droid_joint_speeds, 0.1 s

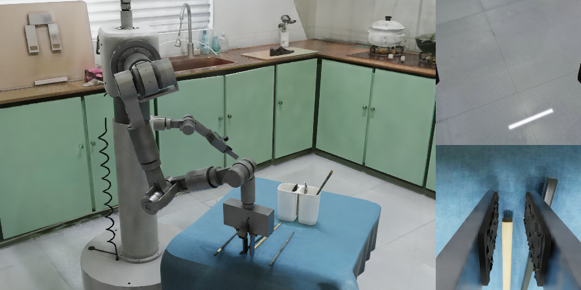R joints 104 -90 -43 -104 -7 113 90, 292 -534 14, 6 5 -100, -66 75 0, 16. L joints -81 -89 104 -96 19 41 -21, 565 427 -18, 75 2 -66, -1 -100 -4, 94. Torso joints 87. Base. Camera -249 -1911 930, 28 90 -34, 95 -30 0

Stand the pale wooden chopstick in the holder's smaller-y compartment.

[0.07, -0.03, -0.06, 0.04, -0.06, -0.02, 0.05, 0.83, 0.00, 0.00, 0.00, 0.00, 0.00, 0.00, 0.00, 0.00, 0.000, 0.000, 0.000, 0.00]
